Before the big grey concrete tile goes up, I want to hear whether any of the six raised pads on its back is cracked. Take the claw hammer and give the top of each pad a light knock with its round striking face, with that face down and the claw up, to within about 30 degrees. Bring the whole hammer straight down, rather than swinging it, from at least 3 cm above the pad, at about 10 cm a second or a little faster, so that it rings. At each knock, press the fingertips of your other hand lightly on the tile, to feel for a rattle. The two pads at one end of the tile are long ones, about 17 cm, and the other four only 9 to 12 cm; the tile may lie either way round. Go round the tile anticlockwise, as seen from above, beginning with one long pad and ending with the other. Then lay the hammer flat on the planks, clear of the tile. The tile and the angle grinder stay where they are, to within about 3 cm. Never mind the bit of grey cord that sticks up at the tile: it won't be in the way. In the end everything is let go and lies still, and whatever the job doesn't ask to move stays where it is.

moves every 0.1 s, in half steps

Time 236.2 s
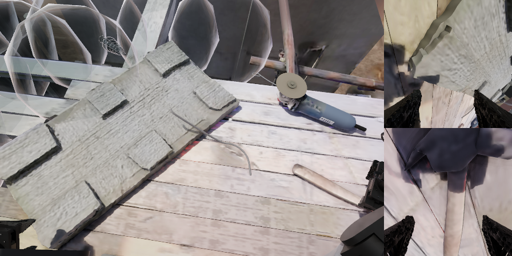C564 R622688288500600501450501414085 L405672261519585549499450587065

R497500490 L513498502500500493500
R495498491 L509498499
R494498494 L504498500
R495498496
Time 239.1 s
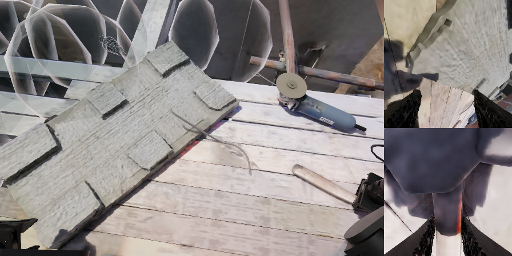C564 R622700284498600499447498415033 L407672261521584549497450587065

R508514505502498499468
R508514505502498499468
R508514505502498499468
R508490505
R508464505
R508430505
R508398505
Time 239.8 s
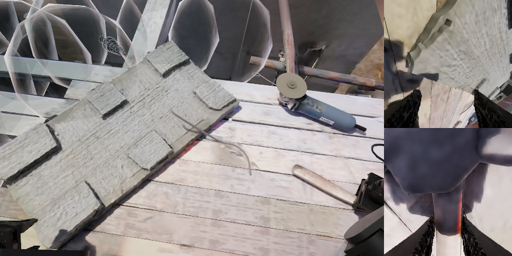C564 R621698284496600497447496415033 L407672261521584549498450587065

R512382509504498495490
R513378511506498494490
R508396505506498494490
R504410502506498494490
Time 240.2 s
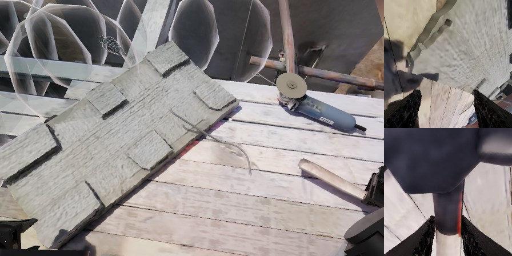C564 R622689285495600496448494415033 L407672261521584549498450587065

R503428501508498493490
R507434503508498490490
R511436507510498489490
R513436511512498488490
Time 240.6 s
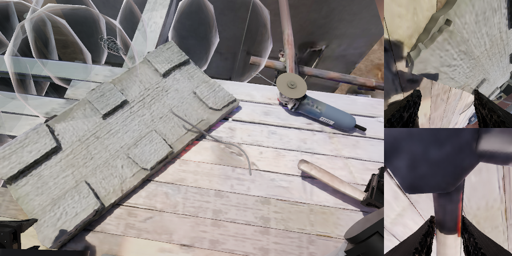C564 R621688284493600495448492415033 L407672261521584549498450587065

R515436510511498487490
R516436511511498487490
R515442510511498487490
R509458506508498490490
